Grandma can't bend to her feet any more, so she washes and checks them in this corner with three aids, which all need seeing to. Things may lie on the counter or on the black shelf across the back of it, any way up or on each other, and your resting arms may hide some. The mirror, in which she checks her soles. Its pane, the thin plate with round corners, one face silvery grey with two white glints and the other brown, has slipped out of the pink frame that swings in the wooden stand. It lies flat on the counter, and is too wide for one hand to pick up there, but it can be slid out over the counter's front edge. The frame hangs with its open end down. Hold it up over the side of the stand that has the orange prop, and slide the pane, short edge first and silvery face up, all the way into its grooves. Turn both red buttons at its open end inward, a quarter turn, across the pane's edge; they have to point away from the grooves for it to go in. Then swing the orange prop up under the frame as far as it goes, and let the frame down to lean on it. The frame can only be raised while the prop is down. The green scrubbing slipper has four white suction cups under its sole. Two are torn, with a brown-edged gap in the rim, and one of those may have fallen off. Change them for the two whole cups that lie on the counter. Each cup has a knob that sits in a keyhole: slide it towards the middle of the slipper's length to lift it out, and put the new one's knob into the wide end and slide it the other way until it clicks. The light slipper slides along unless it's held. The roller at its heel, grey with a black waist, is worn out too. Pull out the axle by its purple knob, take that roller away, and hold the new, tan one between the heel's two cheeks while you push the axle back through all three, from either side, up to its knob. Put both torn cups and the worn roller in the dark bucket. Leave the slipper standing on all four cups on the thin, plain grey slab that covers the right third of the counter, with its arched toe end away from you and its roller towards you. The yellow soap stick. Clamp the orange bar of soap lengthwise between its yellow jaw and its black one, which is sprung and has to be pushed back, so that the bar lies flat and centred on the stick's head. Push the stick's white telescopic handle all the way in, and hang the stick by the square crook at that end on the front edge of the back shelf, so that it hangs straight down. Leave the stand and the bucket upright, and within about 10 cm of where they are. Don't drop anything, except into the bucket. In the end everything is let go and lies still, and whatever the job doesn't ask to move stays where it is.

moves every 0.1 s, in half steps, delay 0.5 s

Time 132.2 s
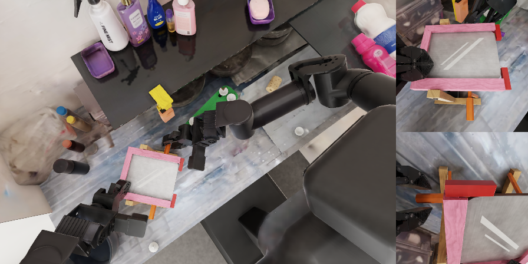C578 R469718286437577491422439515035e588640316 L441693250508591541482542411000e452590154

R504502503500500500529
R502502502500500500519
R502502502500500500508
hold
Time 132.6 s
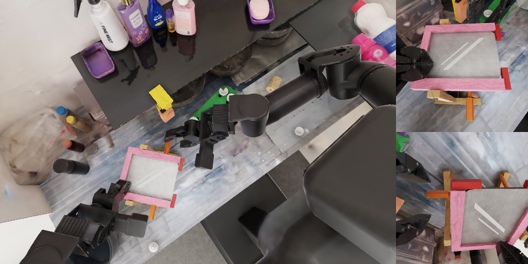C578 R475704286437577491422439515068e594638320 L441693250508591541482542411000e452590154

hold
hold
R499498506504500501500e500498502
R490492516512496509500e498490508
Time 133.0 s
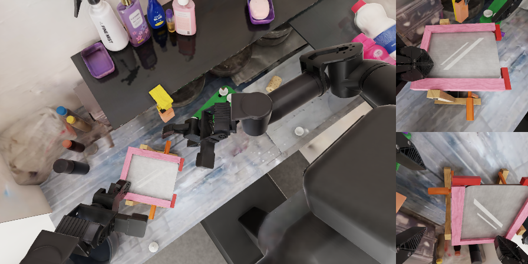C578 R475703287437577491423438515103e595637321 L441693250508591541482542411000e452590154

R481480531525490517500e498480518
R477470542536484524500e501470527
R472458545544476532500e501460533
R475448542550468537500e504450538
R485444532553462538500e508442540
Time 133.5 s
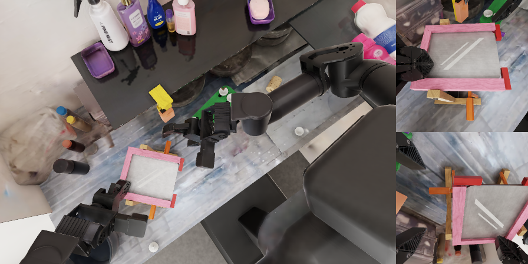C578 R474702288435576492424437513103e595636322 L441693250508591541482542411000e452590154

R500442518557454539500e510434541
R521450498558444537500e514428542
R546466483555438530500e519424539
R573484472552434523500e521422535
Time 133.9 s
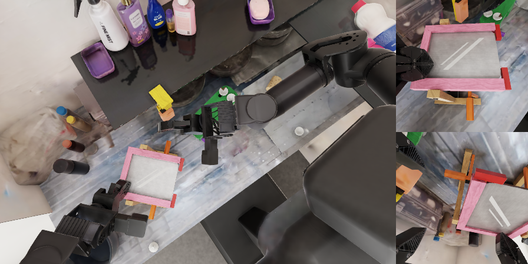C578 R468694296421561501439422485103e595630327 L441693250508591541482542411000e452590154

R600504470547432518500e524420530
R626524473543430509500e528422524
R646540484539432500500e533424519
R658544498532438492500e534430513
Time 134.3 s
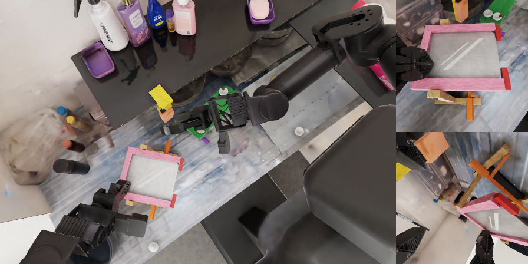C578 R469682296408537489477425438103e597617334 L441693250508591541482542411000e452590154

R663548510527444487500e533436509
R658542517521450486500e532444505
R645536522517458485500e528454502
R621528525513470484500e525462499
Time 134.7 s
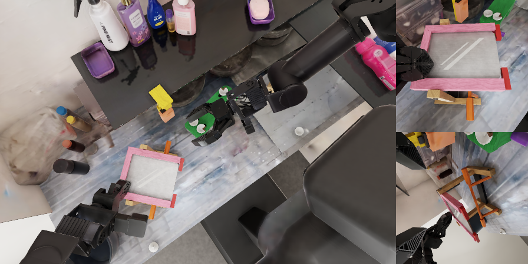C578 R491683288418535454524448418103e602603340 L441693250508591541482542411000e452590154

R592520521509478488500e518472500
R555510511506488493500e510484500
R521504506e504492499
R506500501
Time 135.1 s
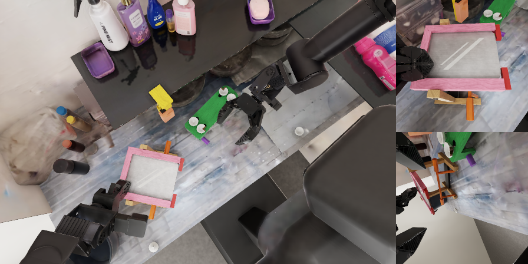C578 R523692287445550433554459426103e609591341 L441693250508591541482542411000e452590154

hold
hold
hold
hold
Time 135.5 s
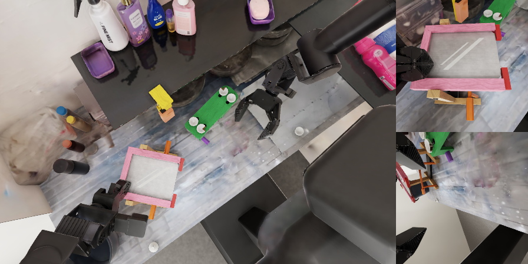C578 R539696291458557429560459431103e612586341 L441693250508591541482542411000e452590154

hold
L502494500
L504488499
L509482498
L509482498
L508484500
L508484500
L511484498
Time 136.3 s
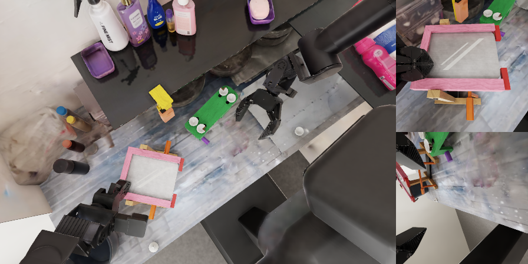C578 R540696291459557429560459431103e612585341 L441692250508591541482542411000e453590154

L511486498
L513484499
L513482497
L516448499
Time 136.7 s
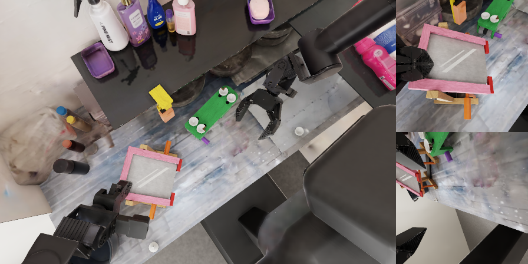C578 R540696291459557429560459431103e612585341 L443689249508591541482542411000e454590152

L519416498
L509412504504500501540
L499424504504500501540
L493456505504498503540
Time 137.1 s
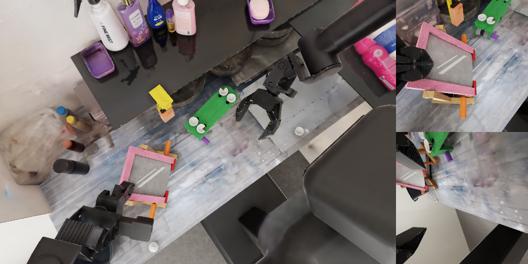C578 R540696291459557429560459431103e612585341 L446687248508591541482541411000e456589150

L493482505502498502540
L498496502500500500540
L499498504502500500540
L497498504502500500540
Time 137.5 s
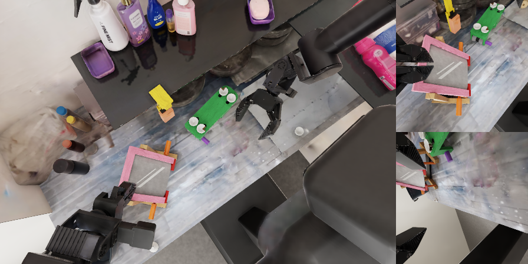C578 R540696291459557429560459431103e612585341 L450674248509591540482541411015e461588145

L498498502502500500529
L498496502500500500517
L498498502500500500507
L498498502
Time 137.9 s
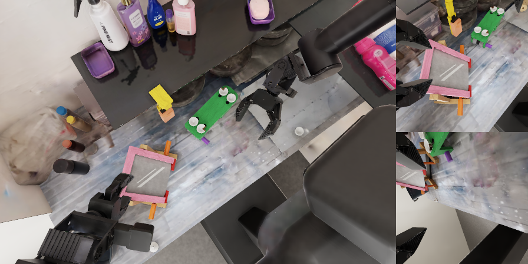C578 R540696291459557429560459431103e612585341 L449670248509591541482542411067e462587144

L498498502
L497496504
L497496504
L498498502
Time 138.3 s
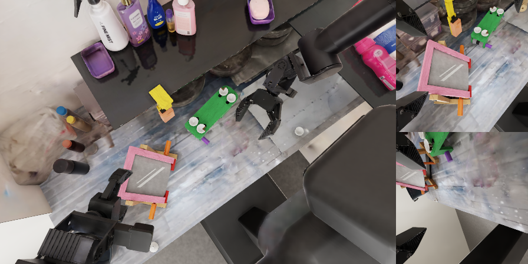C578 R540696291459557429560459431103e612585341 L449670248509591541482542411102e462587144

L498498502
L498498502
L497496504
L497496504
L498498502
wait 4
R500506502502498498500e494502501
R497518505507492495500e484504501
R492536511516486491500e469508502
R484550517523482488500e456514503
R474558525529480488500e445518501
R462562537535480489500e437522499
R446558542537480491500e431526496
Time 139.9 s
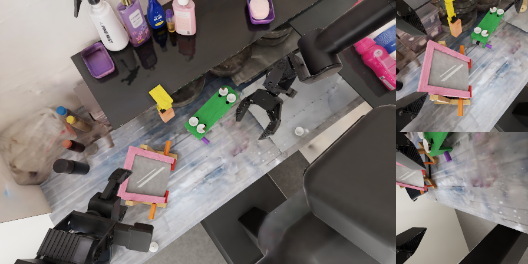C578 R540697291460559430561460432103e611586341 L449670248509591541482542411102e462587144

R433550547538482494500e428528491
R419538546540486496500e429530487
R411526545539490498500e434530484
R406514538535494501500e439530481
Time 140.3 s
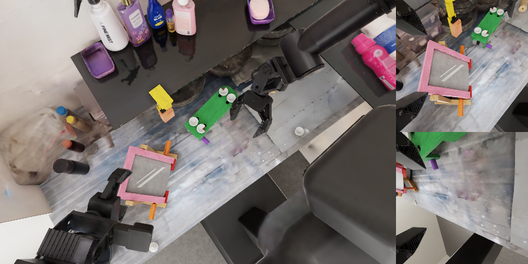C578 R537707296474574438566467433103e603588342 L449670248509591541482542411102e462587144

R412504531530496504500e445528480
R424498521524498503500e457524483
R442496512516500503500e466518485
R462496504507502504500e480512490
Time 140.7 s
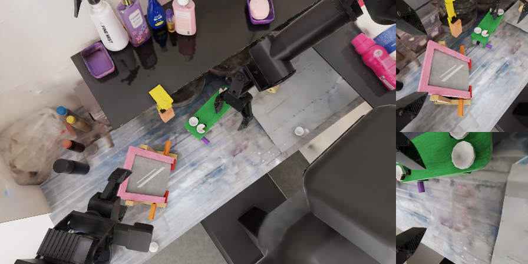C578 R525717308485591460572483433103e589593340 L449670248509591541482542411102e462587144

R485498501e493506496
R496500499
hold
hold
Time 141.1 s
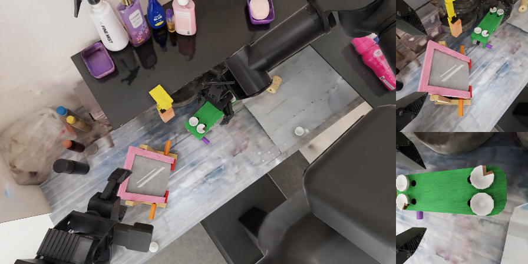C578 R509718315484597480574498433103e579598337 L449670248509591541482542411102e462587144

hold
R495522495e489516492
R490560488e477544481
R493572482500502498500e476552477
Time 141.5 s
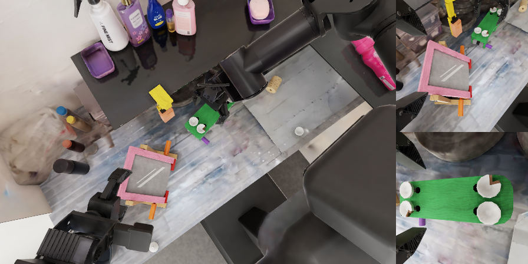C578 R506718316483597482573500432103e577600335 L449670248509591541482542411102e462587144

R503546484e487532485
R502514492
hold
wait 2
R500502500500500500460
